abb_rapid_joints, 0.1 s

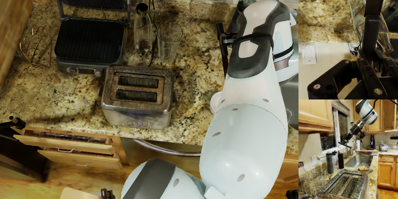R joints -65 10 47 -108 45 127 -74, 664 -104 362, 49 53 -69, -56 80 22, 21. Camera 93 -14 1056, 40 11 -91, 26 -97 0
MoveAbsJ [-65.4,10.2,46.6,-108.2,44.9,127.4,-74.4], vmax, fine, tool0;
g_MoveTo 20.5;

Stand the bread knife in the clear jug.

MoveAbsJ [-69.7,7.5,47.8,-111.2,58.8,119.9,-88.9], vmax, fine, tool0;
g_MoveTo 0.4;
